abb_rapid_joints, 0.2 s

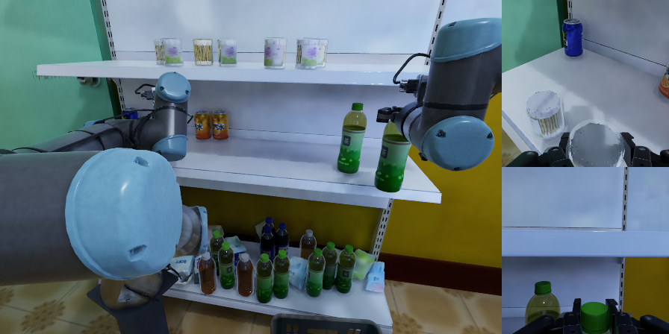R joints 135 -87 93 -2 119 3, 447 -31 767, 96 27 -7, 27 -96 0, 30. L joints -54 -39 -147 -33 109 -195, 284 636 644, 40 69 -60, 87 -50 0, 58. Camera -292 -57 908, 78 48 -40, 52 -86 -1
T_ROB_R: MoveAbsJ [134.9,-87.1,93.3,-1.8,119.0,2.5], vmax, fine, tool0;
T_ROB_R: g_MoveTo 30.2;
T_ROB_L: MoveAbsJ [-54.0,-39.1,-147.0,-33.4,109.1,-194.9], vmax, fine, tool0;
T_ROB_L: g_MoveTo 58.5;

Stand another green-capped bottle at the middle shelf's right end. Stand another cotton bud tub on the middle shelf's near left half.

T_ROB_R: MoveAbsJ [127.7,-77.9,82.8,-0.8,113.2,1.5], vmax, fine, tool0;
T_ROB_R: g_MoveTo 0.0;
T_ROB_L: MoveAbsJ [-47.7,-52.6,-146.4,-19.0,102.0,-189.0], vmax, fine, tool0;
T_ROB_L: g_MoveTo 18.7;
